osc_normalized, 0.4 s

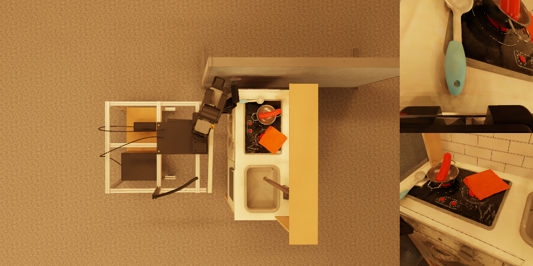R 156 108 -61, 71 -30 -63, 3 -89 46, 16. Camera -57 16 2009, 3 -1 -100, 100 0 3

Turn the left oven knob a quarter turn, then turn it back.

[0.000, 0.014, 0.000, 0.008, 0.002, -0.003, 0.93]
